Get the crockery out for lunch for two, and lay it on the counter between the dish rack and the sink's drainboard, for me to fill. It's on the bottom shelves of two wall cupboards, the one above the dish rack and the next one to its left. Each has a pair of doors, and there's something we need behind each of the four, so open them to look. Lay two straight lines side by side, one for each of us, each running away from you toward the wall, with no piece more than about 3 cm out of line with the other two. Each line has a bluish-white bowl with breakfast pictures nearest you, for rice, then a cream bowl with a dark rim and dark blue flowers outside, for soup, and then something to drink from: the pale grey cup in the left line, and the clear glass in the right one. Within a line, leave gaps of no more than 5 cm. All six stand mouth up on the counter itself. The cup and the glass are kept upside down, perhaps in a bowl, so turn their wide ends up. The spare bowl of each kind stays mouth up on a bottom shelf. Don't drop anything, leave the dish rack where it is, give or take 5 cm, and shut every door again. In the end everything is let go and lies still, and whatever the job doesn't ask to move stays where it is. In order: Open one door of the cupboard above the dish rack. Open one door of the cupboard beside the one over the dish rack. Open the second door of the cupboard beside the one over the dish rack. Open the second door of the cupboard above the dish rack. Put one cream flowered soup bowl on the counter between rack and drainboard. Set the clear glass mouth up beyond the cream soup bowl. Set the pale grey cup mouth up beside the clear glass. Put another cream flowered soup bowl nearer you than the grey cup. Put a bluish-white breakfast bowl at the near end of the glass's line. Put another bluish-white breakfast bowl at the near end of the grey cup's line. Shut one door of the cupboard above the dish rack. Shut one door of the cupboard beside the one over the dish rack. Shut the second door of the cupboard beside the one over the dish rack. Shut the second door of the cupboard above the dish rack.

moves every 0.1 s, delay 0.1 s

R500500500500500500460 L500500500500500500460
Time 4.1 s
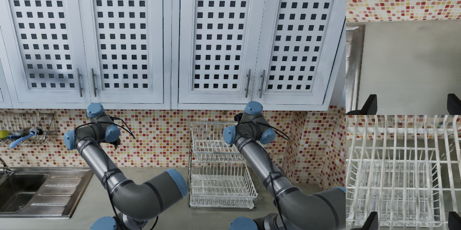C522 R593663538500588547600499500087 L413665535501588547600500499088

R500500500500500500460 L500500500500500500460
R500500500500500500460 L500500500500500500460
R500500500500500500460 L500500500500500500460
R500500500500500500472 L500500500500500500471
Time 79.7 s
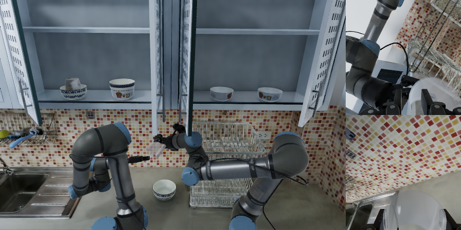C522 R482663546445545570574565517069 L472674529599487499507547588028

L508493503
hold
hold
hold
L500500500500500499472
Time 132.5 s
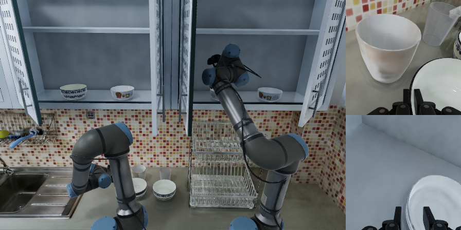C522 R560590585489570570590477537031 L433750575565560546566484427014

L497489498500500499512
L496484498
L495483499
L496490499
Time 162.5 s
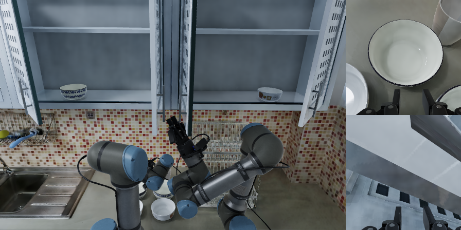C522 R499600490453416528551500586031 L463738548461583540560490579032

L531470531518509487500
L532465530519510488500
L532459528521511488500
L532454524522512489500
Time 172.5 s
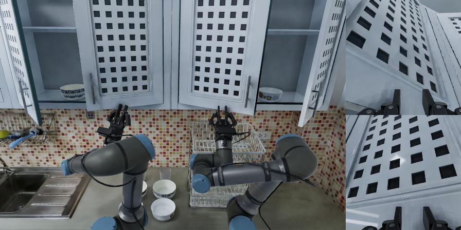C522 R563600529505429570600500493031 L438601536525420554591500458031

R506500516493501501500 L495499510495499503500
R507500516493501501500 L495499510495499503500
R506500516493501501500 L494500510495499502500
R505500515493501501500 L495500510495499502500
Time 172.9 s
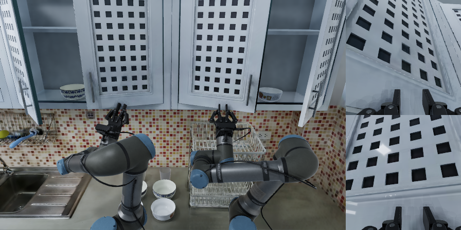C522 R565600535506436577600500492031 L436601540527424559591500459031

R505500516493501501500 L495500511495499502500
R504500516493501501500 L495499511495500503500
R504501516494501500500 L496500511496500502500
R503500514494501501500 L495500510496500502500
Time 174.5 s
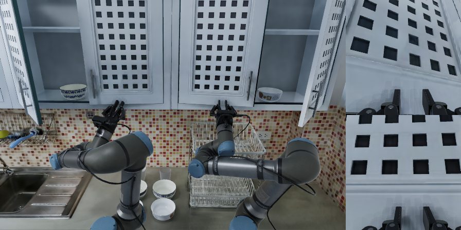C522 R568601551509455589600500490031 L431601551531436570591500459031

R500500504498500500500 L499500503
R501500504 L500499502499500500500
R500500504 L499499502
R500500503499500500500 L500500502
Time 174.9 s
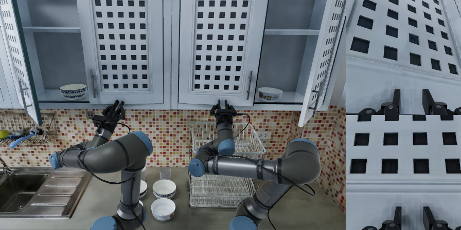C522 R568601552509457590600500490031 L431601552532437571591500459031

R500500503 L499500502499500501500
R500500503498500501500 L499500502
R501499503 L499499502
R500500503 L500499502
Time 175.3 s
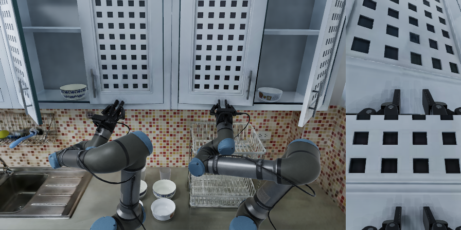C522 R568601553509458590600500490031 L430602552532438572591500459031

R500500503499500500500 L499499502499500500500
R500500503 L499500502
R500500503498500500500 L499500502
R501499502 L500500502
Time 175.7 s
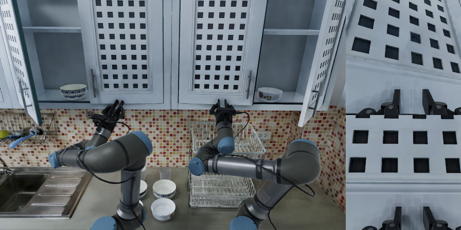C522 R568601554509460591600500490031 L430601553532439572591500459031

hold
hold
hold
hold
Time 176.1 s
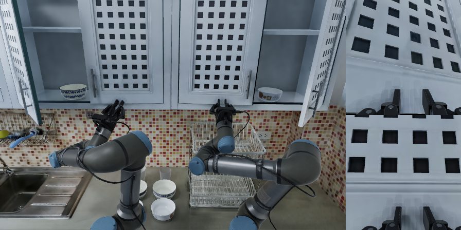C522 R568601554509461591600500490031 L430602554532439572591500459031

R500500504 L500500502
R500500507 L500500503
R500500508 L501500504
R500500506 L500500503
R500500504 L500500502
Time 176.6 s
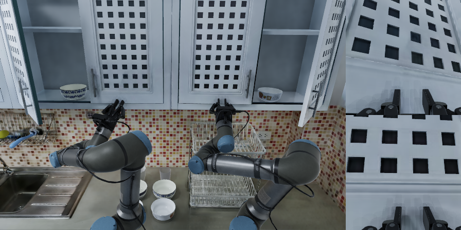C522 R568600556509460591600500490031 L430602555532439572591500459031

R500500503 L500500501
hold
hold
R499501497 L499501497
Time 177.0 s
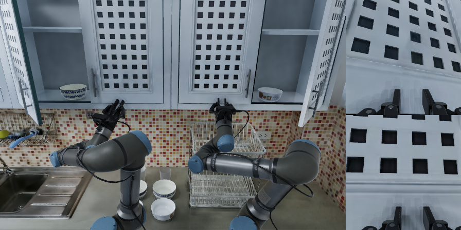C522 R568600557509460591600500490031 L430601555532439572591500459031

R499501493 L499501493
R499501491 L500501491
R500500491 L501500491
R500500493 L501500492
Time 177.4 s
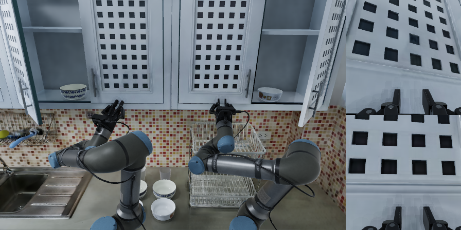C522 R568600555509460591600500490031 L430602553532439572591500459031

R500500493 L500500493
R500501494 L501501494
R499501494 L500501495
R500501495 L501501495
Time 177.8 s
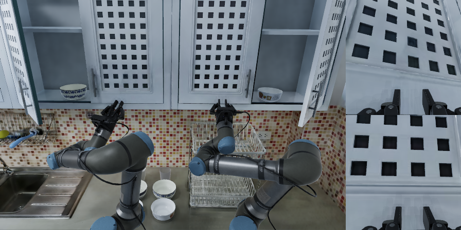C522 R568600553509460591600500490031 L430601550532439572591500459031

R500501497 L500500496
R500496495 L501496494
R499491492 L500491492
R499490492 L501491492
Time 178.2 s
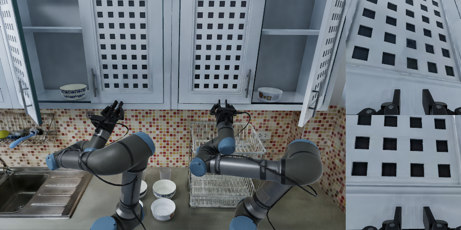C522 R568600551509460591600500490031 L430601549532439572591500459031

R500495496 L501495495
L501499498
hold
hold
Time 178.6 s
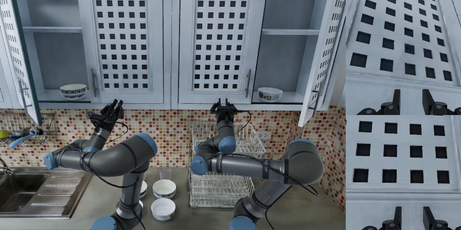C522 R568598549509460591600500490031 L430599547532439572591500459031

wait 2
L487502502501498499500
L450508503505491496500
L399518500511481491500
L356530484517471487500
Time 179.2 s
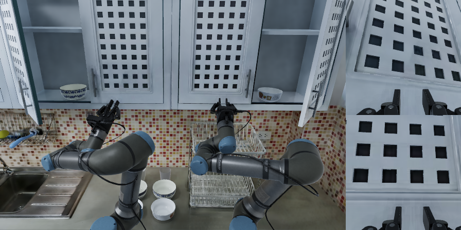C522 R568598549509460591600500490031 L420600547526435572594499466031

L397524484512479490500
L390531463514476490500
L383540438518473491500
L396536444515476492500
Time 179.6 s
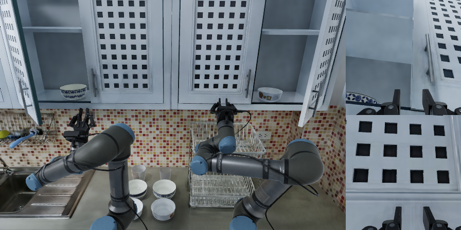C522 R568598549509460591600500490031 L378611536496421561599491495031

L415537432515477494500
L428540422515476494500
L420550403519472494500
L456533434512482497500
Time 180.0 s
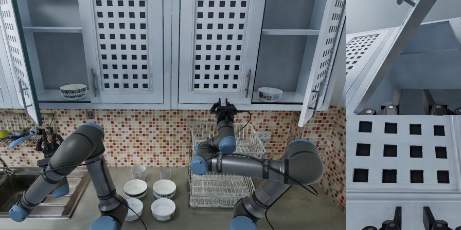C522 R568598549509460591600500490031 L345626507473411537595481524031

L482516470506492499500
L496504492
hold
hold
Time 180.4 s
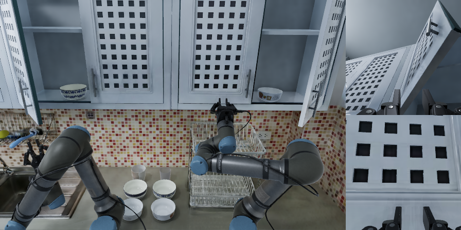C522 R568598549509460591600500490031 L338632495468409526592478533031

hold
L494495503499498500500
L481480510495494503500
L466458520492488507500
L458440528489484510500
